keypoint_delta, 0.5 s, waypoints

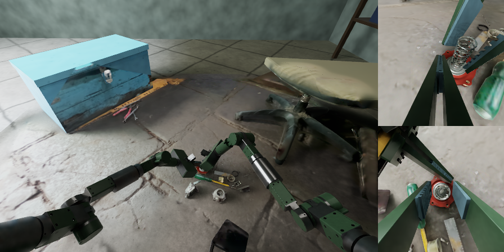R 74 769 578, -38 89 24, 53 0 85, 34. L 52 794 597, 72 58 38, 47 0 -88, 0. Base. Camera 818, 0 66 75, 100 0 0

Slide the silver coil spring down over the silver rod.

R505474495500500503495501495 L498496498499503498499503498 B500500499
